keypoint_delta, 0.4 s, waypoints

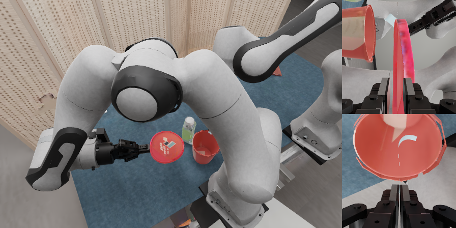R 149 581 377, -8 88 -48, 99 4 -11, 2. L -94 611 304, 99 3 15, 3 -100 1, 12. Camera 793, 0 80 60, 100 0 0

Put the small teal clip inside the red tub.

R496501488501497493492496492 L500500500500511500500488500
